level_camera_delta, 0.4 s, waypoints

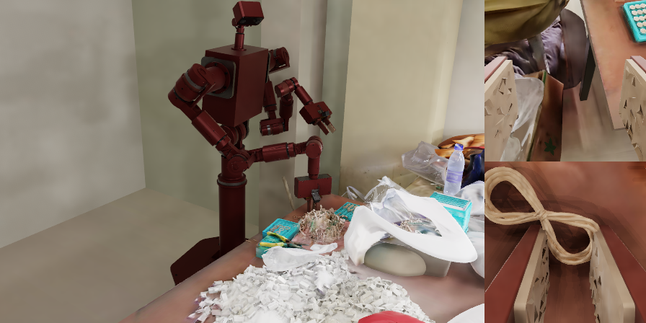R 282 848 1758, 1 100 1, -96 1 -26, 14. L 389 603 2060, 53 64 -56, -73 0 -69, 37. Base. Head -34 57. Camera 863, 0 34 94, 100 0 0

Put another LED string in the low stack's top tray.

R439403415499455500486 L500500500500500500499 E501500
